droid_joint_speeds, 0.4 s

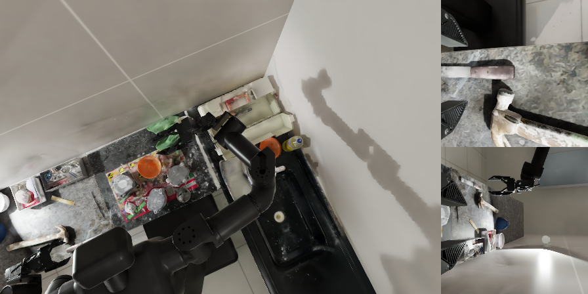R joints -62 -78 86 -96 -68 -25 67, 380 -193 375, -2 98 -21, 100 2 0, 45. L joints 58 44 35 -113 157 10 70, 140 445 94, 0 -26 -97, 100 1 0, 69. Camera 134 -370 1490, 13 -5 -99, -39 -92 0

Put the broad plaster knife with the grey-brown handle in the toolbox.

[0.00, 0.00, 0.00, 0.00, 0.00, 0.00, 0.00, 0.56, -0.04, 0.01, -0.16, 0.03, -0.08, -0.06, -0.13, 0.57]
